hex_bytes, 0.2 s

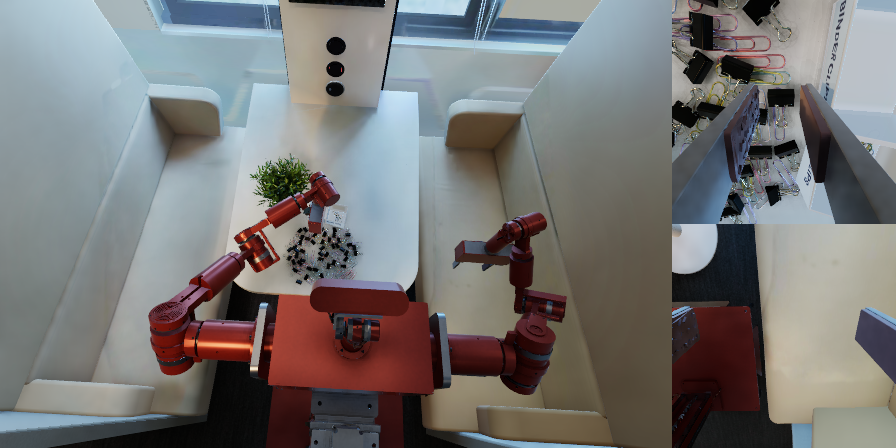R 482 1111 411, 1 100 4, 100 0 -8, 94. L -35 1161 589, 0 100 0, 15 0 99, 24. Camera 1201, 2 89 45, 100 -2 0

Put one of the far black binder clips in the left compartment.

8008008008008008000007E47FD8757F87FA803BD3
